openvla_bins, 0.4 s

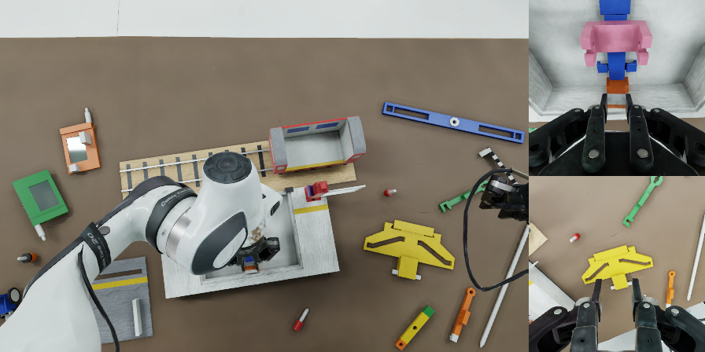R 392 54 617, -1 15 99, 87 48 -7, 30. L -32 193 793, 6 60 80, 99 -13 2, 26. Camera 873, 1 -15 -99

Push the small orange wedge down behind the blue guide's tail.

128 128 128 128 128 128 86 128 129 133 128 128 128 1
